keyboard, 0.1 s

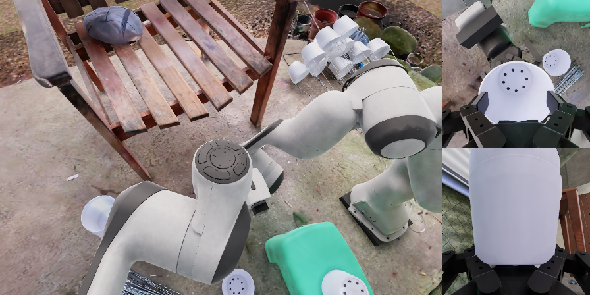R -21 690 101, -51 -49 -71, -82 2 58, 71. L 0 604 128, -1 100 -1, 35 -1 -94, 79. Camera 969, 0 88 48, 100 0 0

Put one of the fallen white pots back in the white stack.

R> x1
